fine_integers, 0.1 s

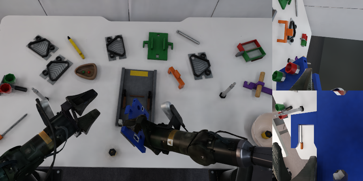R 139 -1 190, 29 72 -63, -39 -50 -77, 88. L 197 117 282, 70 -69 -19, 19 -8 98, 99. Camera -1 1 858, 38 0 -92, -1 -100 0
13866,-131,18998,-21604,6248,-1125,8793,19671,11715,28241,16245,7550,5169,9920

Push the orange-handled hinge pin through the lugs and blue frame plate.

14177,818,16873,-23130,6098,-875,4655,20387,13096,28340,17151,6751,6738,9917
